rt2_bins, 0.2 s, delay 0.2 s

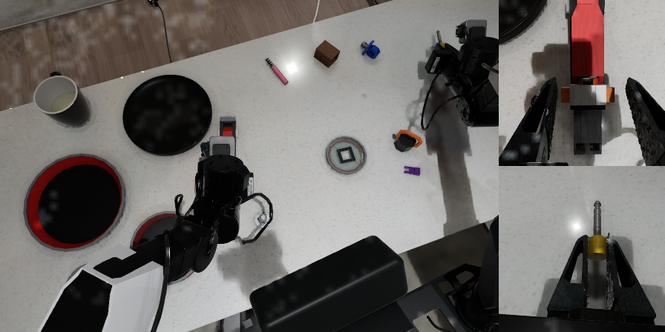R 481 -582 35, 80 -42 -43, -46 -89 0, 13. L 399 6 69, 65 -28 -71, -40 -92 0, 53. Camera 186 51 718, 29 -13 -95, -41 -91 0

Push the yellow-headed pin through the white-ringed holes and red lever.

0 127 128 127 129 129 128 255 138 124 118 128 128 128 119
